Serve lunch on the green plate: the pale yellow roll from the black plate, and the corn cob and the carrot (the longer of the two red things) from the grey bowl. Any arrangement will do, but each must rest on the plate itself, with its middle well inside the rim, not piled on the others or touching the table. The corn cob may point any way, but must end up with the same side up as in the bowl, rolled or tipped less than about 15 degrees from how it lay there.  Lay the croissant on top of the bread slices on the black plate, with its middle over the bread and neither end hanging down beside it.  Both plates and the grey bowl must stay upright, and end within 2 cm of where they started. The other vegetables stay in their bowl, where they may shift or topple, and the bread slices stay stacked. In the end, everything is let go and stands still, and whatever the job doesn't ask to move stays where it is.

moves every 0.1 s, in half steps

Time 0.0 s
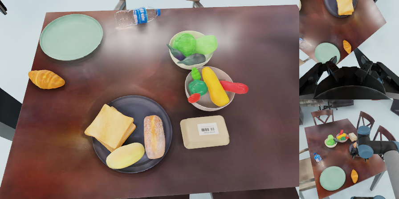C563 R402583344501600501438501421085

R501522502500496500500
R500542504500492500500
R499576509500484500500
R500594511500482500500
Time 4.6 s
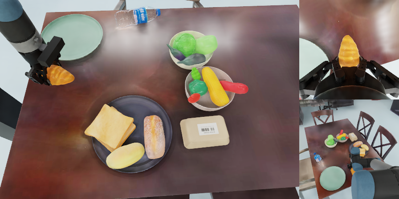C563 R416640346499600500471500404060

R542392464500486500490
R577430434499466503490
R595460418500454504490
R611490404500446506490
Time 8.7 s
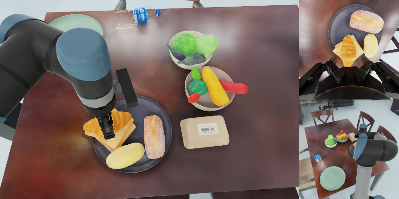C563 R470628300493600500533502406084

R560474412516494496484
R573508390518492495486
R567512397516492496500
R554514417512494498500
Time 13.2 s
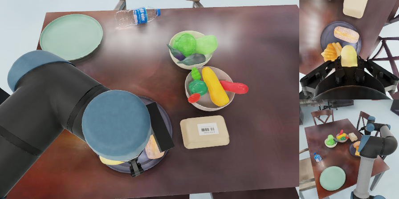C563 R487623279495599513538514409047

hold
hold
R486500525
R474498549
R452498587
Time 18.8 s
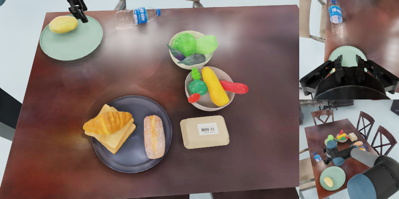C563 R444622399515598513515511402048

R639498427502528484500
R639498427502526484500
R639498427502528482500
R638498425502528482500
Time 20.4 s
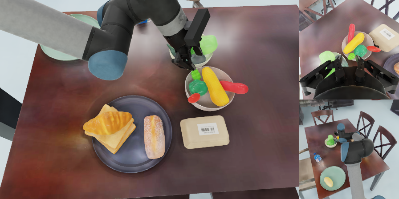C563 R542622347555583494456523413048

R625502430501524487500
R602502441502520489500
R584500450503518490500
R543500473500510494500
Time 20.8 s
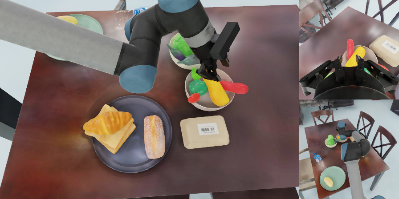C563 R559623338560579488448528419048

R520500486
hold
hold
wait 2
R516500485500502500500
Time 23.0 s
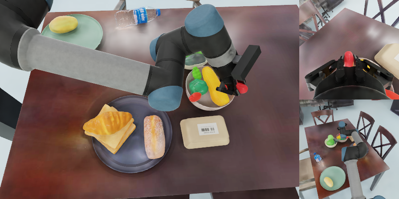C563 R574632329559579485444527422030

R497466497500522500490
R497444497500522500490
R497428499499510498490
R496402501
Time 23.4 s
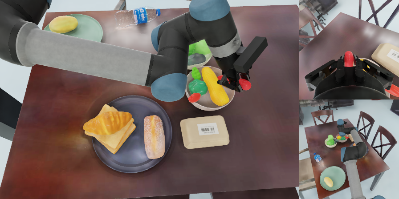C563 R574624329557579479436527428030

R493388503
R481396505
R468414506
R474448506
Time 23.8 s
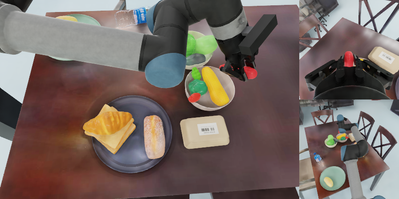C563 R570610329557579479436527428030

R488468502
R501486502
R500490500
R500492500
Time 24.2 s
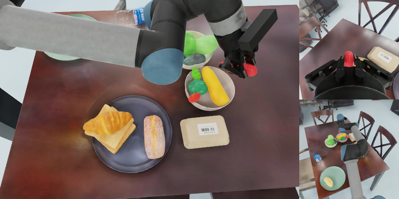C563 R569608330558579479437527428030

R500492500
R500494500
hold
hold
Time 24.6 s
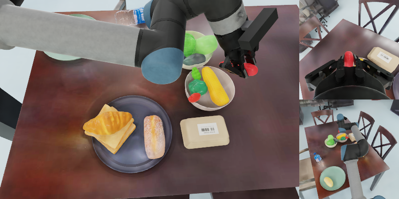C563 R569607330558579479437527428030

hold
R474500510502498506490
R446504521502496512490
R405506537503492520490
R387508546502488523490
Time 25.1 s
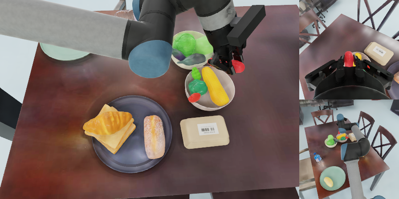C563 R559608334552583482437523426030

R365508555502486527490
R359510557503486529490
R353510559503486531490
R355512558503486531490
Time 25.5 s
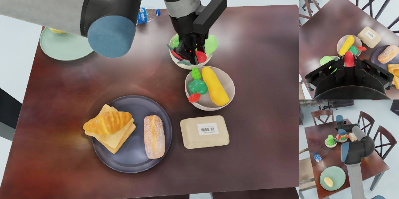C563 R533610343537592487440513421030

R355512558503486531490
R353512559503486531490
R353512559503486531490
R353512559503486531490
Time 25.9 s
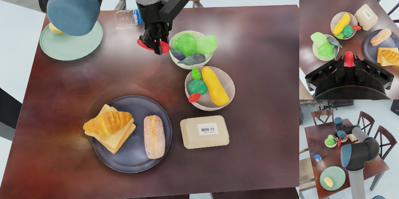C563 R507612354520598491445504417030

R355514558503486531490
R353512557503486531490
R353512557503486531490
R353512557504486533490
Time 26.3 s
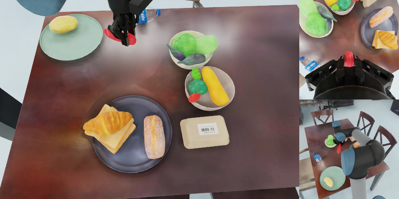C563 R481613364502600494452495412030

R353514559504486533490
R353514559503486531490
R353512557503486531490
R353512557503486531490
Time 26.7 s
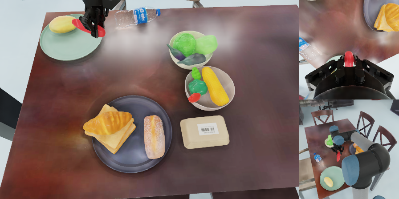C563 R455615374483598495461489408030

R355520556504486533490
R355528556504484533490
R373562549504488526490
R392590542503490520490
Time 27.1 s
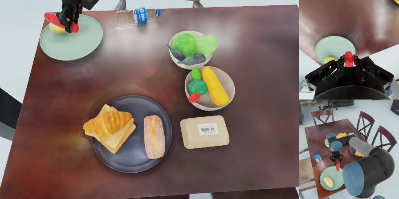C563 R430622383466594495471485405030

R431612527502496510490
R457610517500498506490
R481592507
R489572504
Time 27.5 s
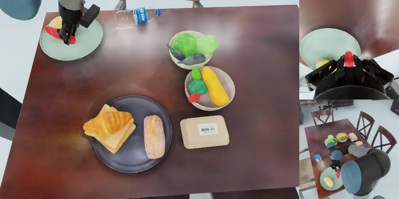C563 R423639386463593495473484405030

R494554502
R496550501
R496536501
R496524501
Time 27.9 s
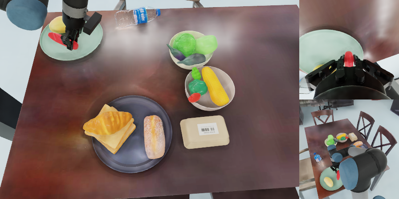C563 R423646386464593495473484405030

R494514502501500502527
R494512502501500502527
R496510501501500502527
R496508500501500502518
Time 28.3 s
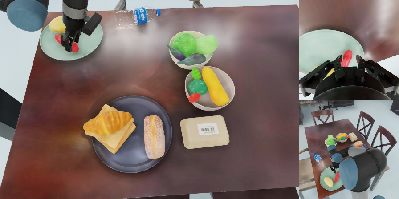C563 R423647386463593495473484405054

R496508500501500502505
R498504501
hold
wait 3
R509478501
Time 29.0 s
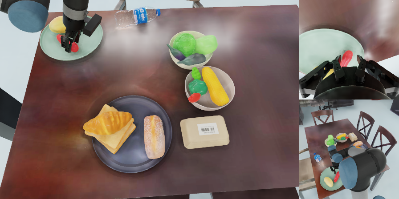C563 R423648386463593495473484405057

R518456502
R530424499499504496500
R533408498497508493500
R553392486497518486500
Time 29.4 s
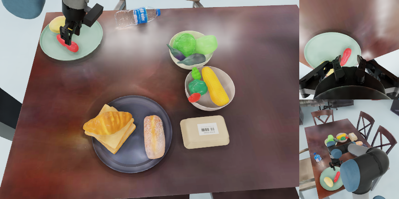C563 R427635386465593495470484406057

R570386475495524481500
R604418458495530476500
R624452450494532474500
R641486443495532476500
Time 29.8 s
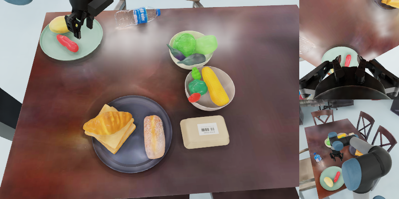C563 R446623379477597498452487414057

R643494443493530477500
R642502441494528479500
R642504441494528479500
R642504441495528481500
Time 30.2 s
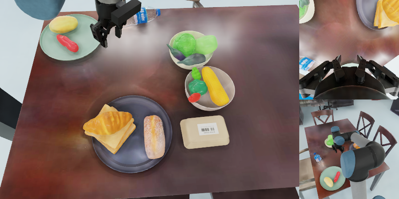C563 R471623369490599497436491424057

R642504441494528479500
R642504441494528479500
R642504441494528479500
R644504440495528481500
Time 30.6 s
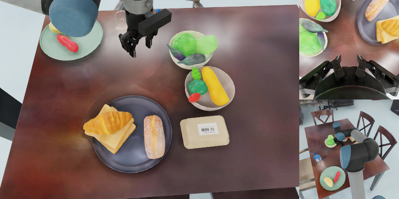C563 R497624359502600495423498436057

R641504439494528479500
R641504439494528479500
R642504441494528479500
R642504441496528478500
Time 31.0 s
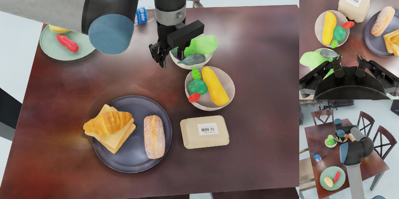C563 R522625348514599490413507451057

R642504441496530478500
R634504442495528481500
R628506444495526482500
R602506454496520484500
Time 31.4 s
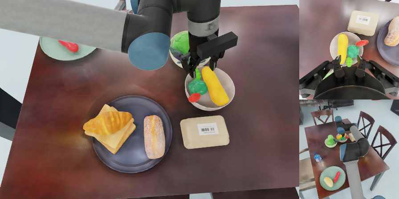C563 R546625339524596484408517465057

R584504463498518488500
R543502479498510494500
R519502488
R499502496
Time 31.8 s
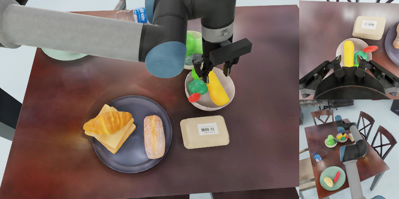C563 R554626335526595482407520470057

R501496497
R501496497
R499496498
hold
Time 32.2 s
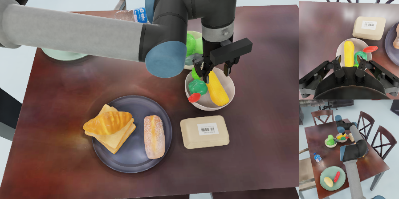C563 R554626335526595482407520470057

hold
hold
hold
R507510484
R514522471
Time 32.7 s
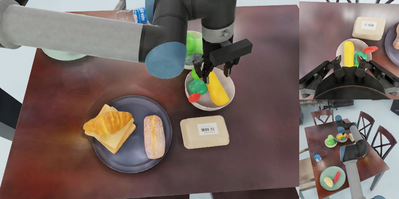C563 R554627334526595482407520470057

R522544463
R524556467
R520558479
R515550488
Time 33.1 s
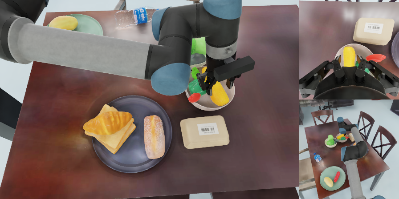C563 R558635328526595482407520471057

R510544494
R510542494
R509532495
R506522498
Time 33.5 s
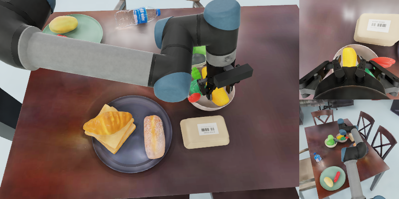C563 R560640327526595482407520471057

R502512499500498500460
R501510502500498500460
R501508502500498500460
R501506502500500500460
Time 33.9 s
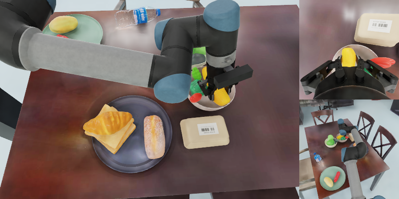C563 R560641327527595482407521470045

R499506503501500502460
R499506503501500502460
R498486505
R498466507
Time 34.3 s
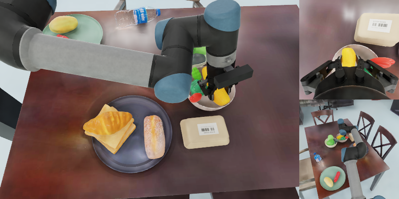C563 R560640327526595482407520470045

R494440511
R491422516
R480402521
R474390521
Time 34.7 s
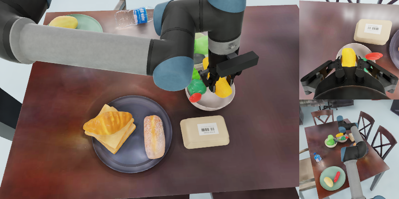C563 R557628330525595482407519470045

R470398518
R473414515
R482450509
R491470504
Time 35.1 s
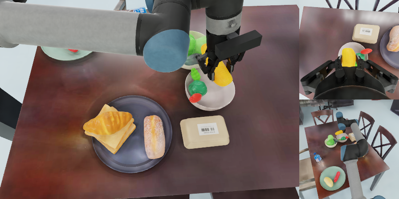C563 R553617332526595482407520470045

R498488501
R501488502
R501488502
R500490500
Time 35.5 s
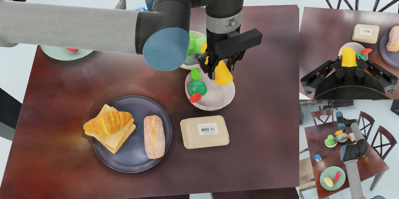C563 R553616332526595482407520470045

R500494500
hold
hold
hold
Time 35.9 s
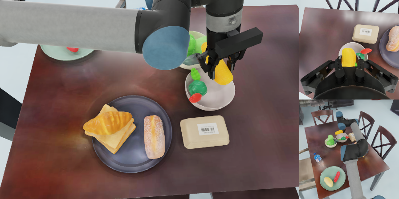C563 R553615332526595482407520470045

hold
R475502514
R453502527500502500490
R417500547499504498490
R402494557499506498490
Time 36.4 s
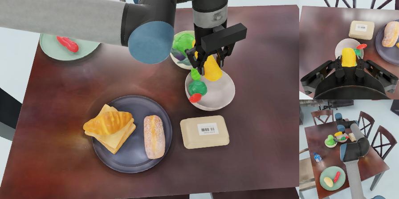C563 R544616337526595481406520471045

R380496568499508498490
R376494572500508500490
R370498574500508500490
R371496576500508500490
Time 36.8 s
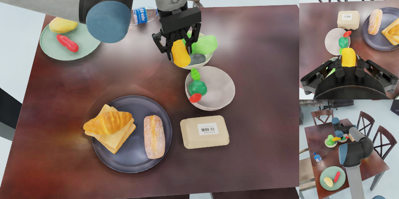C563 R521616350525595480405520476045

R370498574500508500490
R370498574500508500490
R370500574500508500490
R370500574499508498490
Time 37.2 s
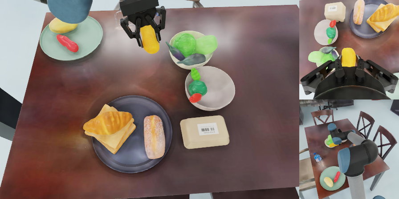C563 R498616363524595479404520481045

R370500574499508498490
R370500574502508499490
R370500574502508499490
R370500574500508500490
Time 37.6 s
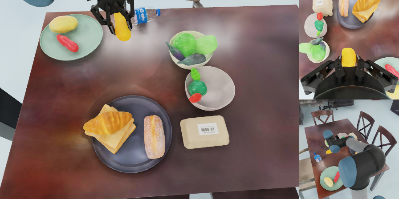C563 R475616377523595478403521486045

R370500574500508500490
R370500574500508500490
R370506574500508500490
R370510574500508500490
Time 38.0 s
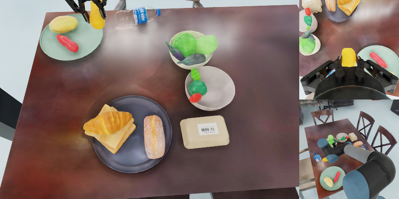C563 R452616390522595476403521491045

R378536567500508500490
R386560561500506500490
R420586542
R449592528
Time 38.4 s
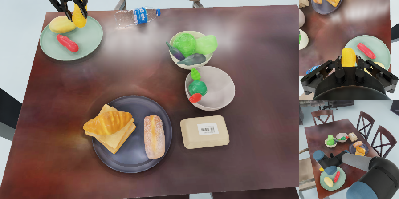C563 R434627400522595476402521494045

R478580511
R488566507
R494550500
R496548500
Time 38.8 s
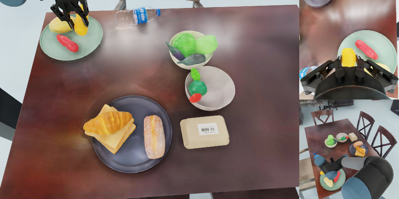C563 R432637401522594476402521494045

R496534500
R497524499
R497512499499500503518
R497510499499500503518
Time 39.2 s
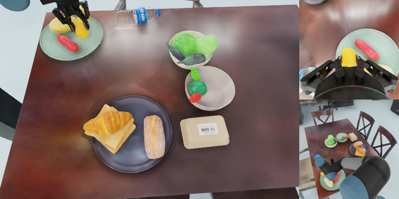C563 R432640401522595476402521494048

R497508499501500502518
R497508499500500500511
R497506499
R497504499
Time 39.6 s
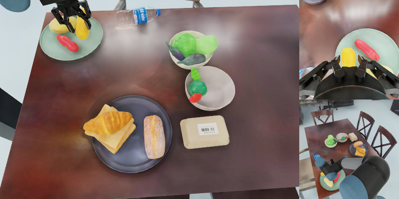C563 R432641401522595476402521494063

hold
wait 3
R496478506
R489456511
R482424514
